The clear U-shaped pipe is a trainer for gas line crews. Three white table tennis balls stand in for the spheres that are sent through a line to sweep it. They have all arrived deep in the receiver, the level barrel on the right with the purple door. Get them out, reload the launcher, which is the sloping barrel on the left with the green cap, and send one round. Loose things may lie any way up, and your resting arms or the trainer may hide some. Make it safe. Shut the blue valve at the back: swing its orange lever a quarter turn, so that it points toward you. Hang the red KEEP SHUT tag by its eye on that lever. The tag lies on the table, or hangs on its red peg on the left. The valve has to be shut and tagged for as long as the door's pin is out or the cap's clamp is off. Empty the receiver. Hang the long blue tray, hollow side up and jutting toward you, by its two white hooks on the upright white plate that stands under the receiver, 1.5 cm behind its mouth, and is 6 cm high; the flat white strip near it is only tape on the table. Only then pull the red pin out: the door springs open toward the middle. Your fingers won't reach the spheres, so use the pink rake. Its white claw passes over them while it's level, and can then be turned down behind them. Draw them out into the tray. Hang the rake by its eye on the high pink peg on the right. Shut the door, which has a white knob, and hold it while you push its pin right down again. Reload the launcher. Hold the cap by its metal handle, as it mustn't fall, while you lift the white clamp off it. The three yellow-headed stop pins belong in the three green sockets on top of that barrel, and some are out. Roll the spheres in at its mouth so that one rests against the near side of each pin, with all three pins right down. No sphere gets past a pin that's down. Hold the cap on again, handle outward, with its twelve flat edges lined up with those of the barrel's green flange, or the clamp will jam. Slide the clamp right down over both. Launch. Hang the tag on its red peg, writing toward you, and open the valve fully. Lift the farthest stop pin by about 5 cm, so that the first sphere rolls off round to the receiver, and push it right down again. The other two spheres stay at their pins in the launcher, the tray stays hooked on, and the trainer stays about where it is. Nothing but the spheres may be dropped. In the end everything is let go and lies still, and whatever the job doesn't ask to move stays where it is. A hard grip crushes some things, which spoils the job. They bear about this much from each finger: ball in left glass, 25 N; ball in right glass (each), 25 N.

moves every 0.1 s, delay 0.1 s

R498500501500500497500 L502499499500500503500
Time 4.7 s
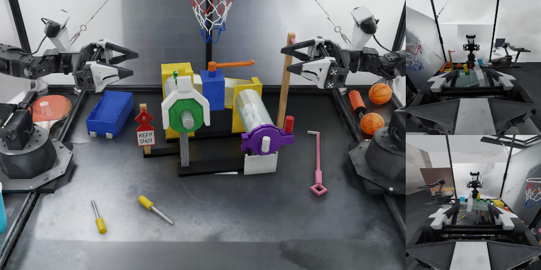C536 R541601458400492500500500600078 L462604458600495499499500400077

R495500502500501494500 L504498498500501506500
R492496503500502489500 L507493497500502511500
R490495504500502484500 L509488497500502515500
R492494503499502480500 L507488499501501519500
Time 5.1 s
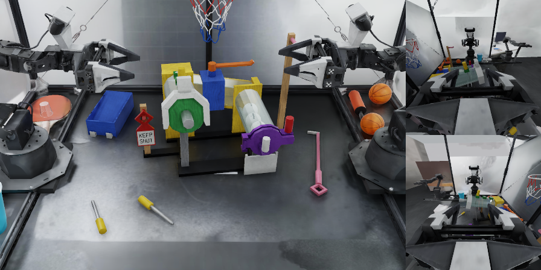C536 R539602458400503501501499600078 L463605457600506498497501400077

R495494503499502479500 L504489501501500521500
R498495506500503478500 L501495508503499522500
R500495509502502478500 L500501514504497522500
R499498516502503479500 L499511524506495519500
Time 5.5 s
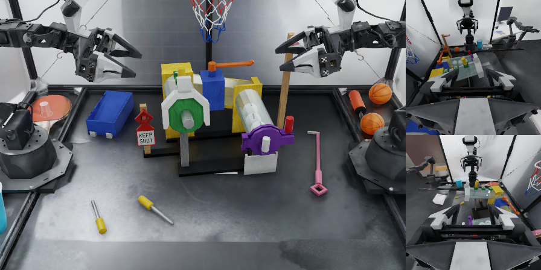C536 R538602460406533503503499600078 L463606458593537498496505400077

R497500525500505480500 L500518530508494518500
R497499521500504487500 L501513525505495511500
R494501525500504490460 L499515523505495509485
R490503529500503491460 L497517524506496509485
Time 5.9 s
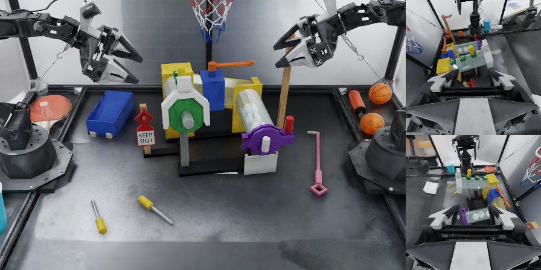C536 R537604468414551508508497600071 L462613465585552505499512401074

R487505537500505490472 L495523527506495511491
R491501527500504494491 L496518522504496508500
R491501525500503494476 L492521521503497508491
R489501528500503493477 L487526522504497510491
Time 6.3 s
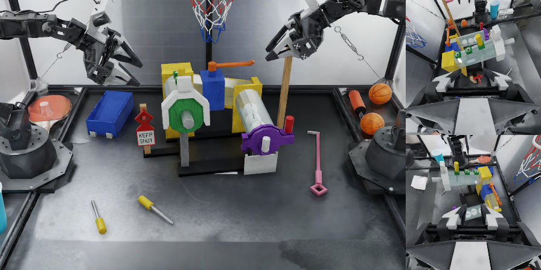C536 R533609480423562513512495599028 L461621473578561512499521402059

R487503537499504492487 L483531526504496513495
R491500527499503495500 L488523519502497510500
R491500527499503495485 L484522517501497509491
R488501529499502495485 L480524517500498510491
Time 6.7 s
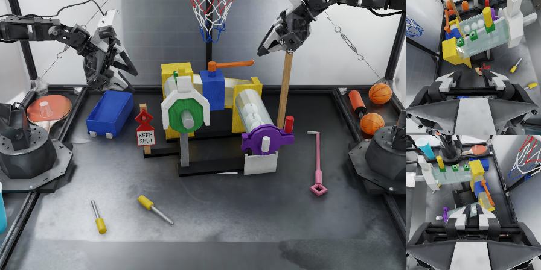C536 R530613491431570515516495598005 L456630480569571517498526403051

R487503535498502494500 L476528521500497512494
R491499527498502496500 L481520516500497509500
R491499527498502496500 L479520514499498509490
R489500529497501496500 L475522513498499509491
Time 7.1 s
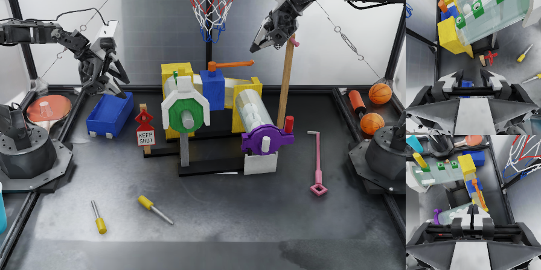C536 R527616501437576515519496598000 L449638485560578519495527404043

R487502535497501495500 L471526517497498511495
R491498527498502497500 L478520512496497508500
R493501518499501499500 L477519510495498507493
R494505512499500500500 L473521510494500508493
